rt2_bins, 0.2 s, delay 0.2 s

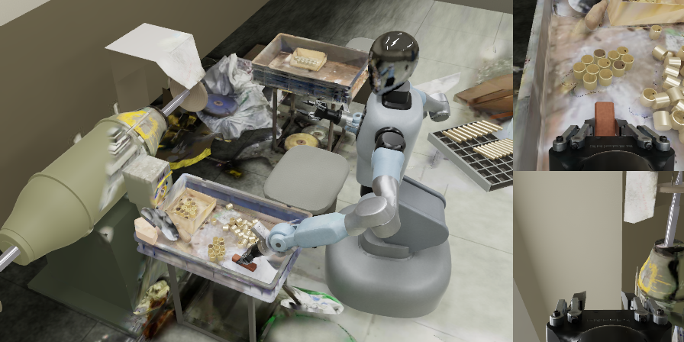R 370 -281 256, 92 20 33, 35 -3 -94, 52. L 495 459 17, 58 -23 -78, -37 -93 0, 28. Camera 171 1819 1629, 14 -75 -64, -98 -19 0

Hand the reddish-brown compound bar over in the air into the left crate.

0 128 128 128 128 128 128 127 128 128 127 128 129 128 146
